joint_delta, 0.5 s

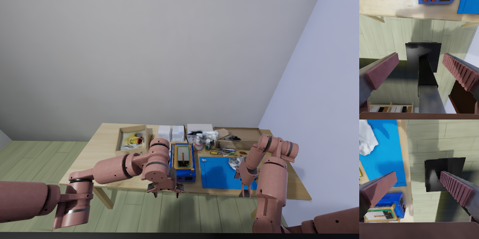R joints -76 129 128 -112 -31 101 65, 385 -285 210, 0 0 -100, -100 6 0, 81. L joints -123 -115 153 -85 -22 110 -88, 323 56 261, 0 0 -100, -1 -100 0, 81. Torso joints 352. Base. Camera 57 -1 908, 77 0 -64, 0 -100 0

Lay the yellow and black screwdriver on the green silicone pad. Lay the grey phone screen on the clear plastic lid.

B524495500
